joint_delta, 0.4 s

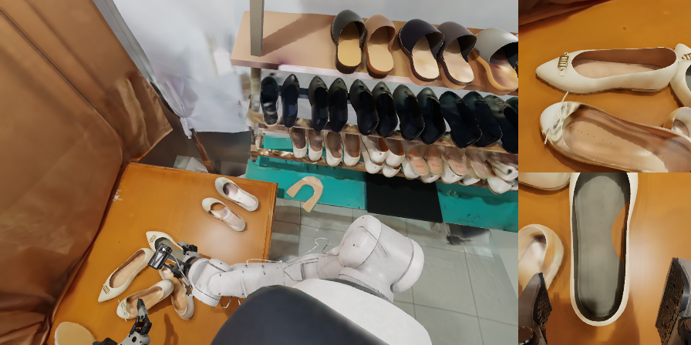R joints -78 -100 53 -98 -107 27 61, 459 30 124, 75 10 -65, 13 -99 -1, 72. L joints 103 -80 -90 -123 77 -3 -25, 455 237 210, 96 -16 -24, -16 -99 2, 120. Camera 186 -81 953, 22 -35 -91, -84 -54 0

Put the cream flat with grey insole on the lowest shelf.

R468524493614580538237501
